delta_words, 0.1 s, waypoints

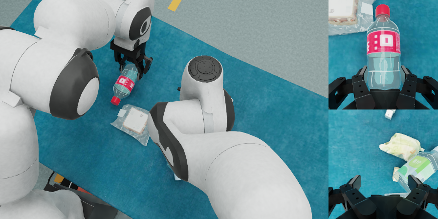R 84 886 287, 0 100 0, -44 1 -90, 85. L -118 977 483, -17 91 -39, -90 2 43, 55. Camera 1023, 0 94 33, 100 0 0

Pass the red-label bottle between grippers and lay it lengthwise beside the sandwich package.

R up 1 near 2 tipaway 0 L right 2 down 11 away 10 tipaway 1 tipleft 1 open 30
